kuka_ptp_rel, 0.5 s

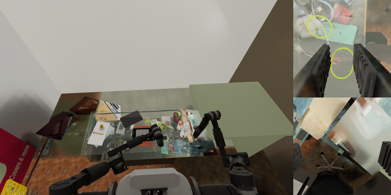R joints -65 61 85 -104 35 124 -28, 483 -430 96, 0 0 -100, 67 -75 0, 80. L joints -123 -115 156 -64 -26 84 19, 459 -119 35, 0 -27 -96, -100 -1 0, 23. Camera -43 21 1268, 64 -2 -77, -5 -100 -2

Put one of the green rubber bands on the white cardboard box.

L: PTP_REL {A1 0.04, A2 0.34, A3 -1.53, A4 -1.17, A5 0.73, A6 0.45, A7 -0.24}
L: GRIP(17.1)
